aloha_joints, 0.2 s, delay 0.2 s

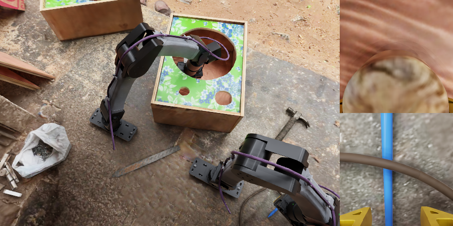R joints -92 88 48 -47 -6 -68, 6 -481 42, 10 -7 -99, -41 -91 2, 33. L joints -33 119 83 -54 -17 -66, 345 64 30, 16 25 -96, 55 -83 -12, 55. Camera -166 -124 866, 35 18 -92, 46 -89 0
[-0.578, 2.074, 1.445, -0.942, -0.300, -1.146, 0.59, -1.611, 1.533, 0.838, -0.816, -0.106, -1.183, 0.36]

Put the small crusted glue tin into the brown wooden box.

[-0.577, 2.063, 1.445, -0.936, -0.295, -1.144, 0.52, -1.611, 1.533, 0.838, -0.815, -0.106, -1.183, 0.36]
